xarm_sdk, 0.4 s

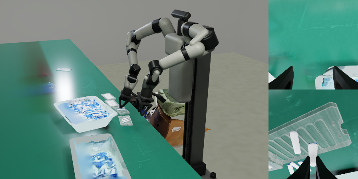R 354 -79 42, 34 -11 -93, 36 93 2, 7. L 357 294 160, 26 -1 -97, 7 100 1, 47. Camera 885 1717 839, -31 -89 -34, -95 33 0
right.set_servo_cartesian([353.6, -78.7, 41.5, 179.0, 20.8, 158.8])
right.set_gripper_position(63)
left.set_servo_cartesian([356.7, 293.9, 160.4, 179.2, 14.9, 175.7])
left.set_gripper_position(446)

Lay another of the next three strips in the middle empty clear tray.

right.set_servo_cartesian([351.4, -78.6, 40.7, 179.3, 20.7, 159.0])
right.set_gripper_position(19)
left.set_servo_cartesian([356.3, 296.6, 160.8, 179.1, 14.9, 176.0])
left.set_gripper_position(452)
